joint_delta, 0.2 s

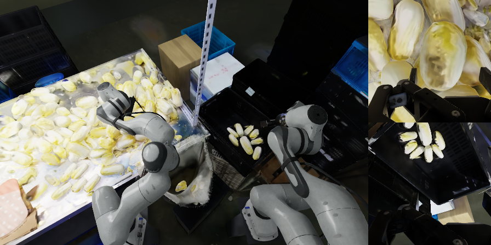R joints -5 -62 -7 -162 -3 125 -6, 344 -426 371, 45 1 -90, 2 100 2, 87. L joints 112 -69 -89 -113 -73 94 -35, 581 380 163, 0 -6 -100, -98 18 -1, 87. Camera -149 42 1242, 53 -3 -84, -9 -100 -3

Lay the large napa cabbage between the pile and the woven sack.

L509493475501491512535501
